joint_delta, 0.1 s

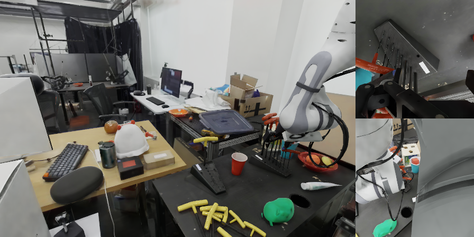R joints -6 33 -13 -139 16 191 8, 497 -236 189, 26 -25 -93, 68 74 -1, 87. Camera 251 600 611, 71 -61 -36, -65 -76 1

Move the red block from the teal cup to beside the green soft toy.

R348391547427425436419500
